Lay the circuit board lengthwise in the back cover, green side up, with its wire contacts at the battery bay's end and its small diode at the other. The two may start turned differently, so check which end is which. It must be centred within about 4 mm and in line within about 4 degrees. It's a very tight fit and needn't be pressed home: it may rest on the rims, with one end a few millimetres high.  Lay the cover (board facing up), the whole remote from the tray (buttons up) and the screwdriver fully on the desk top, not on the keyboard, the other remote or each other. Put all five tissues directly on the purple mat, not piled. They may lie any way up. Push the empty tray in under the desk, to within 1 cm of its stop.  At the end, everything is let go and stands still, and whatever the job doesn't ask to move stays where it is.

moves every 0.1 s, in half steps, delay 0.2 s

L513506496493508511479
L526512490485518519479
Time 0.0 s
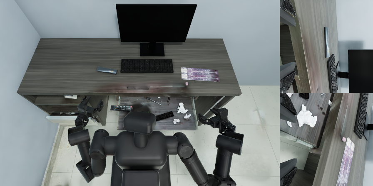C561 R614761357473556578594496535082e604754239 L419760384525524594596503474082e423784261

L542516485476530532482
L549520481470534540490e351430545
L553518482470538545500e348414571
L550520480470538545500
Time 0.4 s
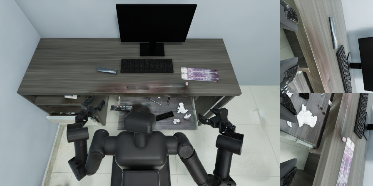C561 R614761357473556578594496535082e604754239 L426764382534545583588515456061e405776267

L542514487477530534500
L533508490484522524500
L529508491486520521500e437412555
L526510490484520522500
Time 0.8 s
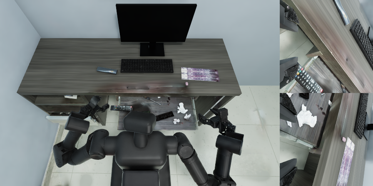C561 R614761357473556578594496535082e604754239 L434768378536566566572525435061e383759283

L535514485479534519500
L547520482476550516500
L550528479471556515500e463338528
L549534475469556516500e481324548
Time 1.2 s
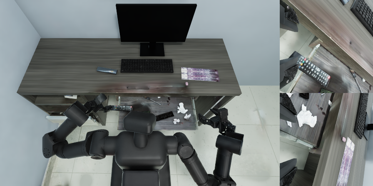C561 R614761357473556578594496535082e604754239 L442769376541579547550523417061e373737293

L544534474470554518500
L545534476472554517500
L536528481475544514500e545364578
L526524484480536510500e548398569
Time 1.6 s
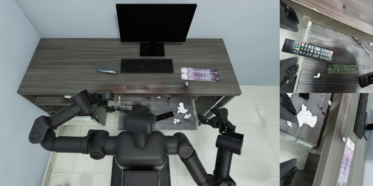C561 R614761357473556578594496535082e604754239 L452774372544588517516511402061e371709301

L510512491490518507500
L501506498497504503500
hold
hold
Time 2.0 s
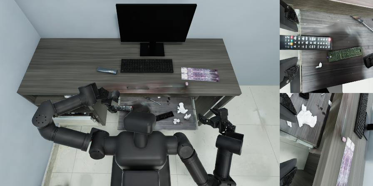C561 R614761357473556578594496535082e604754239 L457777369540591499495501400061e378692312

hold
L509520503498502501500
L519536509
L526550504
L527556500
